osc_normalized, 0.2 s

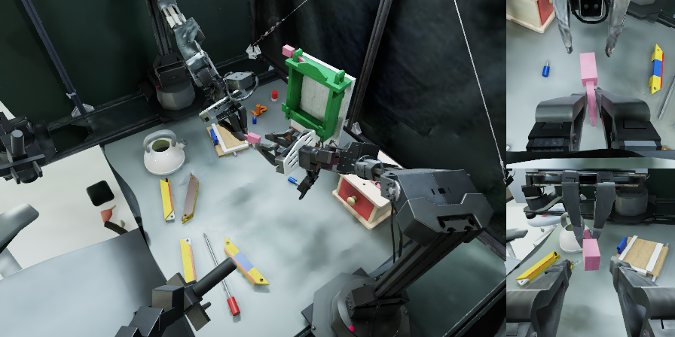R 36 -41 202, -39 88 -27, 92 36 -15, 37. L 10 13 193, 16 -70 -69, -91 -38 17, 7. Camera -311 -529 794, 35 55 -76, 84 -55 -1

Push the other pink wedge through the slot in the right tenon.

[0.001, -0.002, 0.004, 0.000, 0.000, 0.000, -0.23, 0.000, 0.000, 0.000, -0.001, 0.002, 0.003, 1.00]
